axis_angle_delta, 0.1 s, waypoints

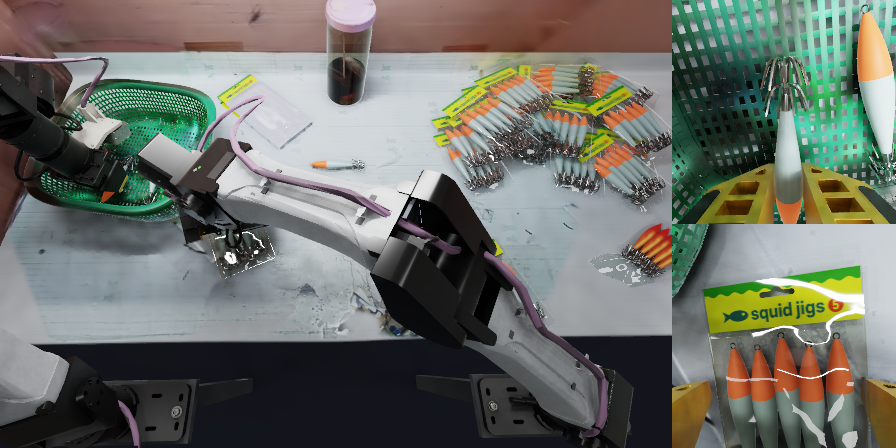R 297 180 24, 26 22 -94, 30 -94 -14, 93. L 373 410 31, 10 -4 -99, -27 -96 2, 16. Camera 53 0 550, 41 -1 -91, -2 -100 0

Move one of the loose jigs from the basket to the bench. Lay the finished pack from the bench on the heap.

right position: -0.4 -0.4 -1.8; rotation: -0.98 0.00 -0.20 5.3; gripper: 9.4
left position: 0.6 -1.7 5.4; rotation: 0.28 -0.94 -0.19 1.8; gripper: 0.0
